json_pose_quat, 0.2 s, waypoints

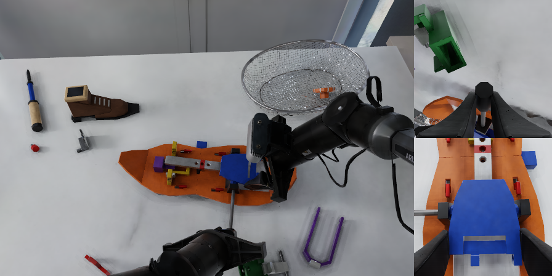R 400 -105 62, 11 56 -82, 99 -15 4, 66. L 266 -47 55, 49 -40 -78, 14 91 -38, 16. Camera 83 -6 643, 56 -2 -83, -3 -100 0
{"right": {"position": [0.400, -0.105, 0.062], "rotation": [0.180, -0.719, -0.628, -0.237], "gripper": 0.066}, "left": {"position": [0.266, -0.047, 0.055], "rotation": [0.262, 0.019, 0.942, -0.207], "gripper": 0.016}}

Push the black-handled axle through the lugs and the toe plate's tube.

{"right": {"position": [0.388, -0.097, 0.061], "rotation": [0.200, -0.711, -0.634, -0.229], "gripper": 0.025}, "left": {"position": [0.283, -0.045, 0.054], "rotation": [0.271, 0.008, 0.941, -0.204], "gripper": 0.000}}
